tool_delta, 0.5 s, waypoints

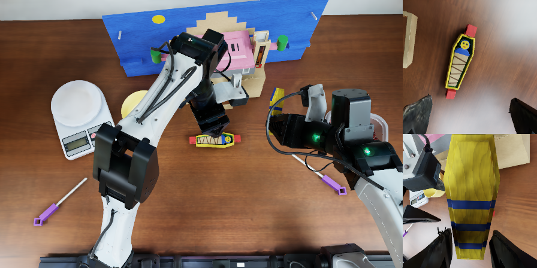R 161 700 280, -58 65 49, 80 58 18, 31. L 15 763 313, 20 96 -20, 36 -26 -90, 78. Camera 895, -1 94 35, 100 1 0

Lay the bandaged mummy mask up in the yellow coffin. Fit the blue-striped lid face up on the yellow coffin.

R474363489589497534469 L463550396436562439501
